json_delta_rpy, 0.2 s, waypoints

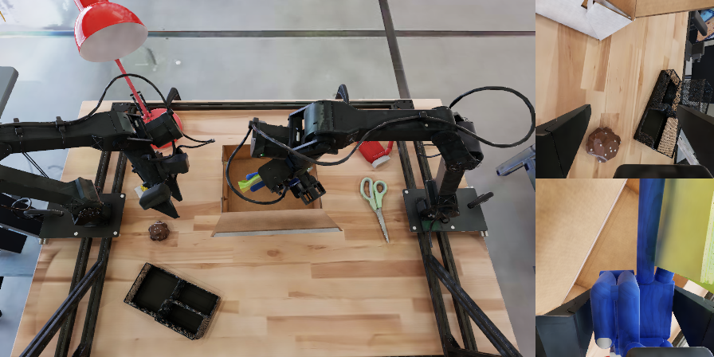R 41 -46 189, 12 19 -97, 83 52 21, 60. L -6 220 119, -55 -40 -73, -76 -11 64, 79. Camera -253 8 834, 40 -2 -92, -2 -100 1

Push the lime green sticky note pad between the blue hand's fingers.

{"right": {"position": {"x": 30.8, "y": 19.3, "z": -24.0}, "rotation": {"roll": 1.3, "pitch": -0.4, "yaw": -13.4}, "grip": 0.25}, "left": {"position": {"x": -0.3, "y": 0.1, "z": -0.1}, "grip": 1.00}}
